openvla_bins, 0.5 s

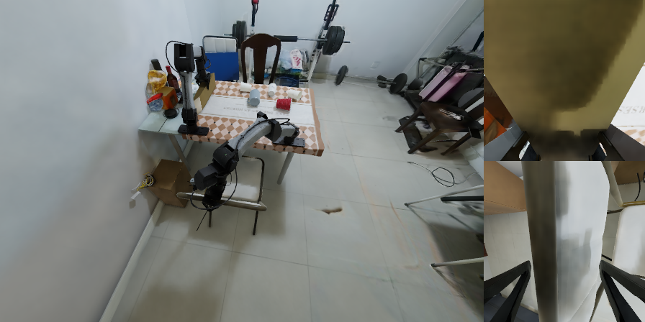R -128 172 695, -29 76 59, 14 -57 81, 98. L -286 -561 1209, 0 61 80, 99 13 -9, 47. Camera 737, 0 -59 -81

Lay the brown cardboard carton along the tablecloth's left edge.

128 128 128 128 128 128 255 128 129 128 128 128 128 245
